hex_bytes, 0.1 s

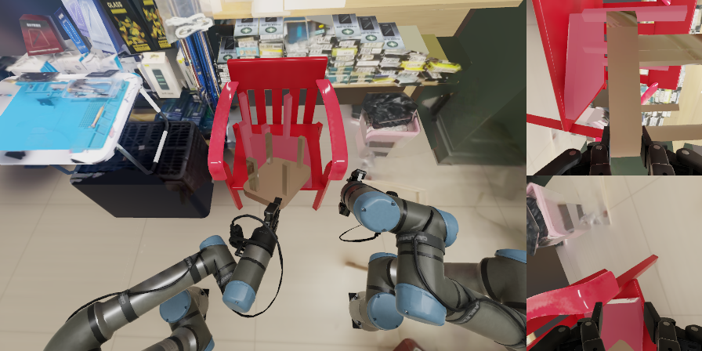R 229 714 334, 12 83 54, -36 55 -76, 48. L 7 733 293, 33 25 91, 0 -96 27, 31. Camera 1226, -5 88 48, 100 6 0

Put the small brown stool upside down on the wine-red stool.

8008008008008008007417A977F92477781B838FF9
